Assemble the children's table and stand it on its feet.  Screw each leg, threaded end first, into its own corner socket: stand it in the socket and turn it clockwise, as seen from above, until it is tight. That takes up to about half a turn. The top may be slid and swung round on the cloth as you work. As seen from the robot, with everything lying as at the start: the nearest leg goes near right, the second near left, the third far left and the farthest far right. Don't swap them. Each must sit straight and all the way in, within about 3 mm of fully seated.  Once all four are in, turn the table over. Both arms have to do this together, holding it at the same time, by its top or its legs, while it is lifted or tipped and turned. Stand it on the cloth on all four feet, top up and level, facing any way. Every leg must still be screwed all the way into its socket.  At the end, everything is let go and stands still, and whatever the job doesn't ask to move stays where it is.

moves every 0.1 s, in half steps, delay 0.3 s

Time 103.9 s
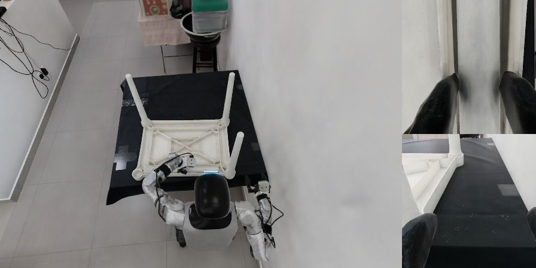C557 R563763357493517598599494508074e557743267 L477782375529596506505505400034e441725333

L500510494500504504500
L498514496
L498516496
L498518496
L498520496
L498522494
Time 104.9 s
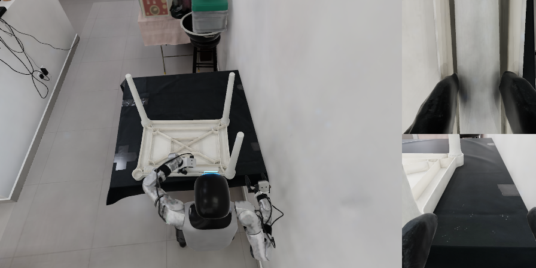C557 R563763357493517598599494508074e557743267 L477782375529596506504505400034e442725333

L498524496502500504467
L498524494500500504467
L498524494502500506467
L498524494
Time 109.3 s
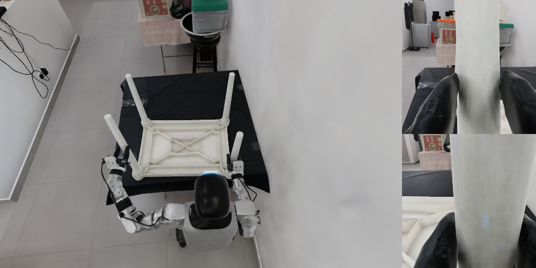C557 R534740378499505600600493502036e549758291 L402715375507484598598484490034e428732294

R498496500 L500496496
R498496500 L502496498
R498496500 L502496498
R498496500 L502496498
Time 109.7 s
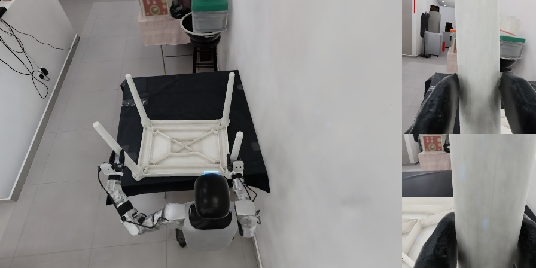C557 R534740378499504600600494502036e549758291 L398716372500478598598479496034e429735293

hold
L502496500
hold
hold
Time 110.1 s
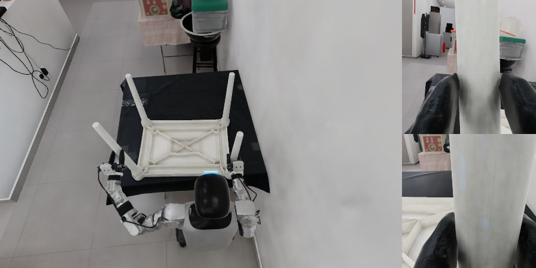C557 R533740378499504600600494501036e549758291 L398716371499478597598479496034e429735293

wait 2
L500508504500498502490
L498516506
L494524508
L490532510
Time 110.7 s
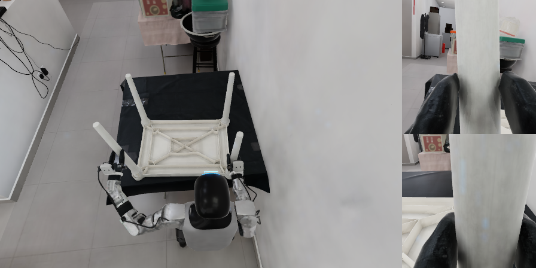C557 R533740378499504600600494502036e549758291 L398715371500477597598480495034e429735293

L485528511
L481524513
L488524509496500504490
L494522504498500508490
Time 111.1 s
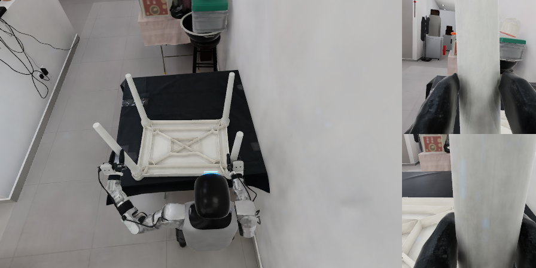C557 R533740378499504600600494502036e549758291 L397717372500476597598481496034e430735294

L510524494499498512490
L525526487501496514490
R504500500 L537522482505498516490
R504500500 L543510482507500518490
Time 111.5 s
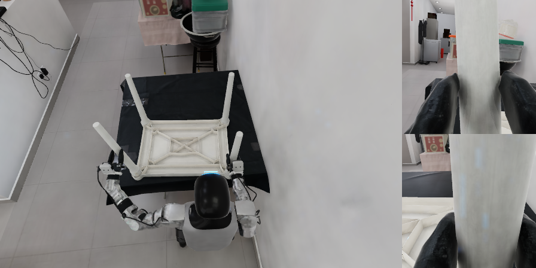C557 R533740378498504600600494503036e549758291 L396718373501474597598483494034e430736297

L537514484507500516490
L533520487505502514490
L524530491502502508490
L520538495
